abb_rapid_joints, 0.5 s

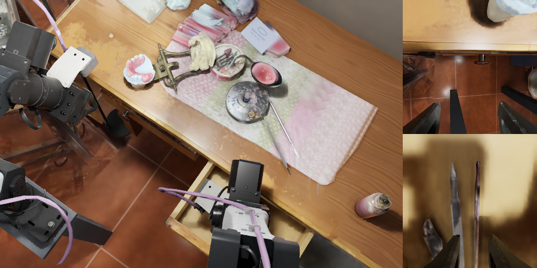R joints 25 101 30 -12 3 -64, 216 -140 -58, 13 0 -99, 99 -2 13, 24. L joints 14 64 29 -35 15 9, 222 240 58, 37 -17 -91, 0 -98 18, 50. Camera 92 -133 887, 24 16 -96, 56 -83 0
T_ROB_R: MoveAbsJ [24.6,101.3,29.7,-11.6,2.9,-64.5], vmax, fine, tool0;
T_ROB_R: g_MoveTo 23.6;
T_ROB_L: MoveAbsJ [13.7,64.0,28.5,-35.0,14.9,9.0], vmax, fine, tool0;
T_ROB_L: g_MoveTo 50.3;

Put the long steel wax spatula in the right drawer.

T_ROB_R: MoveAbsJ [18.5,89.4,48.5,-44.2,-1.1,-60.5], vmax, fine, tool0;
T_ROB_R: g_MoveTo 24.0;
T_ROB_L: g_MoveTo 50.5;
